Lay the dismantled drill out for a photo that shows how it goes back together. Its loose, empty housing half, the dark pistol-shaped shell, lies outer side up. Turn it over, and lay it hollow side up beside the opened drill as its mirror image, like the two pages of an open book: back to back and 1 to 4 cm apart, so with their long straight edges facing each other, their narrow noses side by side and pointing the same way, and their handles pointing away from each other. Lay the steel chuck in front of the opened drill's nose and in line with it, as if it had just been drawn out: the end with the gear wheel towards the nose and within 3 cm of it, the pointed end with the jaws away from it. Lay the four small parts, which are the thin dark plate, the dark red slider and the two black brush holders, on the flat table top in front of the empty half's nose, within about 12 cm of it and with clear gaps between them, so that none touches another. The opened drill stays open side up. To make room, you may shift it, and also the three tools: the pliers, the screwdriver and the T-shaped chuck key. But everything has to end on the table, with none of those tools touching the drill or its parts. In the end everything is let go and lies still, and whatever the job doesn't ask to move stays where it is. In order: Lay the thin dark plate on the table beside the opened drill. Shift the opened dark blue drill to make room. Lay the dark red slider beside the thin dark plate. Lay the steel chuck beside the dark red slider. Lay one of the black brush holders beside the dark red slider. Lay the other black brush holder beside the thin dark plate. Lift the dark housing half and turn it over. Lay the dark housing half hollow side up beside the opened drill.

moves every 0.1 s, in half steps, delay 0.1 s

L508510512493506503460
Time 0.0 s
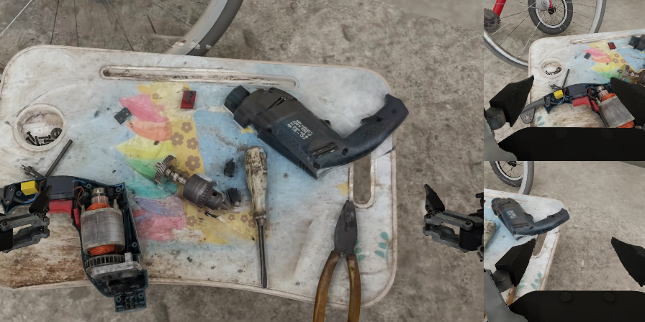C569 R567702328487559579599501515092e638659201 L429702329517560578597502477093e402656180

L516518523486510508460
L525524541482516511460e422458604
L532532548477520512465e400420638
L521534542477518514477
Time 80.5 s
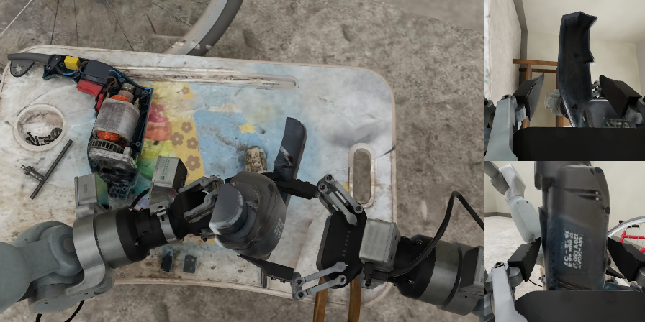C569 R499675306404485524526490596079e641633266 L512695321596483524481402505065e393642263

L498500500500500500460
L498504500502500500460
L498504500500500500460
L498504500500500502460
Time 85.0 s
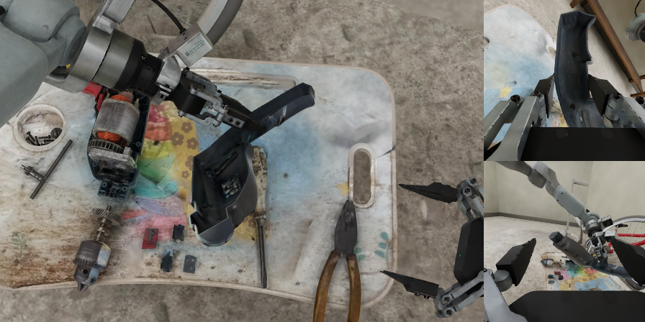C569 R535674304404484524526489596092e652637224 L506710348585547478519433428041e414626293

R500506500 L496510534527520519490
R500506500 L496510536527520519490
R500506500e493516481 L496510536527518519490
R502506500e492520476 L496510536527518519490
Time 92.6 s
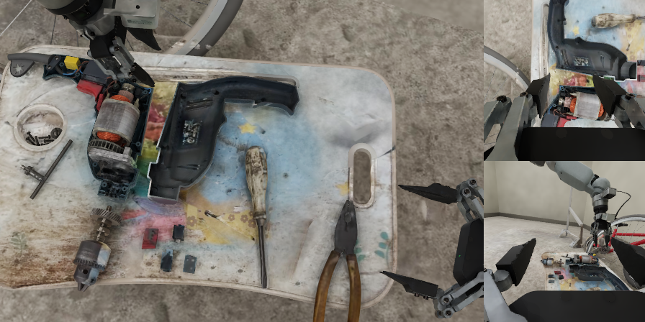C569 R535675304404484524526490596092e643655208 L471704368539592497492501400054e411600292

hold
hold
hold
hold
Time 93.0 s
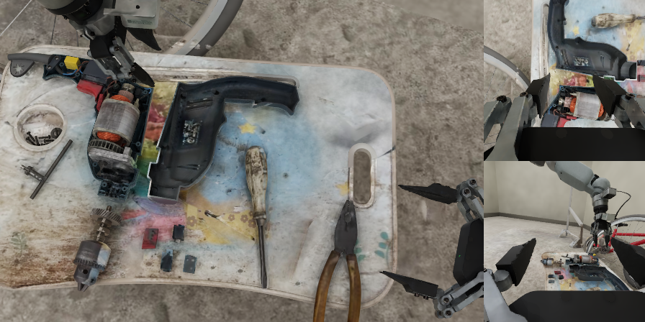C569 R535675304404484524526490596092e643655208 L471704368539592497492501400054e411600292

done
